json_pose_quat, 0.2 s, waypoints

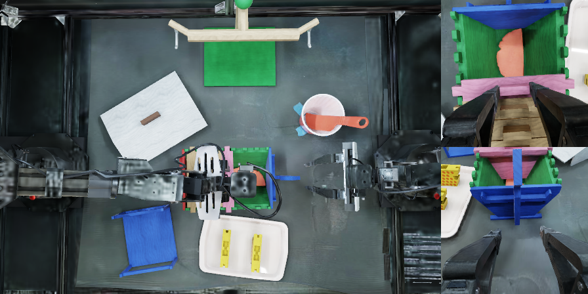R -12 -189 95, -1 90 -43, 100 1 0, 44. L -18 4 109, 1 -44 -90, -100 -2 -1, 34. Camera 5 0 900, 7 2 -100, -1 -100 -2
{"right": {"position": [-0.012, -0.189, 0.095], "rotation": [0.379, -0.597, -0.601, -0.373], "gripper": 0.044}, "left": {"position": [-0.018, 0.004, 0.109], "rotation": [0.158, 0.693, -0.684, 0.164], "gripper": 0.034}}

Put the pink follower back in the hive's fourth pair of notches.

{"right": {"position": [-0.012, -0.189, 0.094], "rotation": [0.383, -0.595, -0.596, -0.379]}, "left": {"position": [-0.017, 0.005, 0.107], "rotation": [0.155, 0.694, -0.685, 0.160], "gripper": 0.000}}
